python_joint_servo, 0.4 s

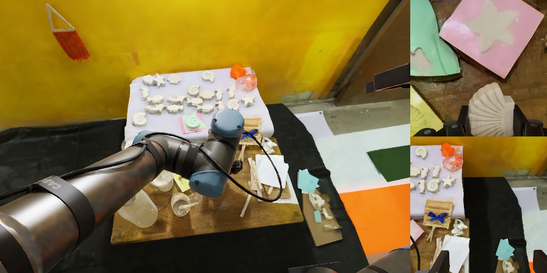R joints -74 -54 -110 -77 82 14, 379 -359 439, 50 -2 -86, -1 -100 2, 87. L joints -116 -105 -119 -48 90 -16, 384 -44 46, 0 0 -100, -17 -99 0, 48. Camera 128 33 732, 52 -6 -85, -11 -99 0
right.servo_j([-1.292, -0.949, -1.925, -1.351, 1.433, 0.243])
right.gripper.move(0.087)
left.servo_j([-2.023, -1.835, -2.069, -0.831, 1.576, -0.282])
left.gripper.move(0.048)

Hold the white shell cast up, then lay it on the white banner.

left.servo_j([-1.851, -1.845, -2.022, -0.831, 1.235, -0.199])
left.gripper.move(0.008)
